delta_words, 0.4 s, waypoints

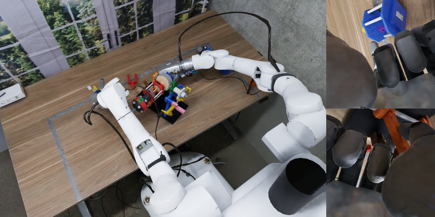R -14 1028 710, -32 86 -40, 78 0 -62, 10, tips -53 -144 231, -52 -162 232, -24 -130 145, -1 -129 144, 15 -131 138. L -302 964 665, 11 52 85, -48 78 -41, 78, tips -67 124 222, -69 217 221, -26 152 124, -7 162 127, 13 158 114. Camera 1093, 0 87 50, 100 0 0

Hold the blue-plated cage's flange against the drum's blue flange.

R right 18 away 13 cw 6 close 10r500500500l500500500 L left 1 near 1 tipaway 0 open 2t500500500i500500500
